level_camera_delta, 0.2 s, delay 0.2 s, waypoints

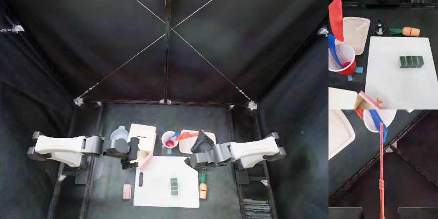R 192 947 344, -28 65 71, -72 -63 30, 6. L -123 997 229, 75 67 -1, -1 -1 -100, 74. Camera 1246, 1 90 44, 100 -1 0

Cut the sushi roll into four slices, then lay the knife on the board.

R507532461464513522494 L500500500
